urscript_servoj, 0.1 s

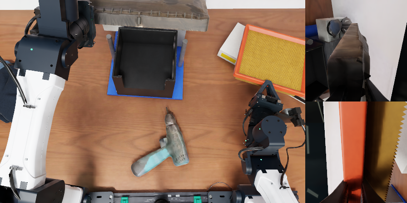R joints 0 53 13 36 19 91, 320 -305 220, 94 -33 -6, -6 2 -100, 14. L joints -11 92 106 -49 -5 -93, 444 187 381, 82 -5 -57, 57 -4 82, 20. Camera 20 31 898, 35 -1 -94, -1 -100 1
servoj([0.0041, 0.9190, 0.2323, 0.6201, 0.3332, 1.5928]) # right
rq_move(218) # right
servoj([-0.1996, 1.5988, 1.8517, -0.8600, -0.0950, -1.6316]) # left
rq_move(203) # left

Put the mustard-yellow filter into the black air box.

servoj([0.0727, 0.6433, 0.2241, 0.4378, 0.3518, 1.5816]) # right
rq_move(255) # right
servoj([-0.1939, 1.5942, 1.8331, -0.8496, -0.0792, -1.6271]) # left
rq_move(217) # left
